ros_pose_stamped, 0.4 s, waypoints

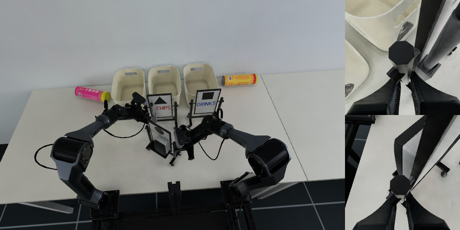R 186 -46 139, -8 65 -76, 99 11 0, 13. L 396 95 136, 44 -46 -77, -72 -69 0, 13. Camera -152 -21 941, 55 -2 -84, -8 -100 -3
right_pose: {position: {x: 0.1864, y: -0.0457, z: 0.1392}, orientation: {x: -0.625, y: -0.700, z: -0.230, w: 0.259}}
right_gripper: {position: 0.0129}
left_pose: {position: {x: 0.3955, y: 0.0951, z: 0.1361}, orientation: {x: 0.866, y: -0.370, z: 0.310, w: 0.134}}
left_gripper: {position: 0.0129}

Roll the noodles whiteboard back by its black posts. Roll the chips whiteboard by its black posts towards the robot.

right_pose: {position: {x: 0.1941, y: -0.0304, z: 0.1364}, orientation: {x: -0.576, y: -0.743, z: -0.207, w: 0.269}}
right_gripper: {position: 0.0000}
left_pose: {position: {x: 0.3960, y: 0.0681, z: 0.1331}, orientation: {x: 0.868, y: -0.364, z: 0.309, w: 0.135}}
left_gripper: {position: 0.0000}
